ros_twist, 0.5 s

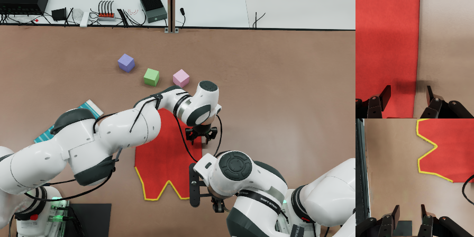R 4 -153 243, -1 0 -100, 100 2 -1, 41. L 273 -132 23, -26 0 -97, 6 -100 -2, 64. Camera -147 -15 1145, 44 -1 -90, 1 -100 2

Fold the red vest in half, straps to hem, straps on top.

right_twist: {linear: {x: 0.000, y: 0.000, z: 0.000}, angular: {x: 0.00, y: 0.00, z: 0.00}}
right_gripper: {position: 0.040}
left_twist: {linear: {x: 0.001, y: -0.001, z: 0.000}, angular: {x: 0.00, y: 0.00, z: 0.00}}
left_gripper: {position: 0.023}
